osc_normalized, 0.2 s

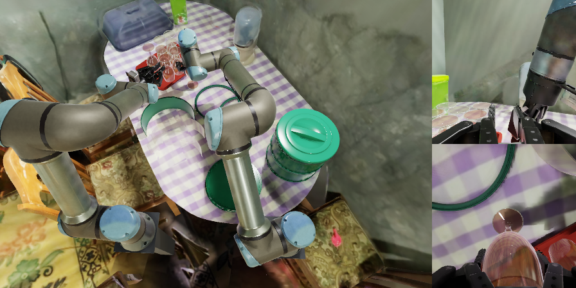R 787 130 108, 34 7 -94, -21 98 0, 63. L 695 255 222, 84 -55 0, -55 -84 0, 26. Camera -140 -28 1071, 46 1 -89, 3 -100 0

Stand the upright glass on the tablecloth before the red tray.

[-0.001, -0.001, 0.003, 0.000, 0.000, 0.000, 0.49, 0.000, 0.000, 0.000, 0.000, 0.000, 0.000, 0.39]
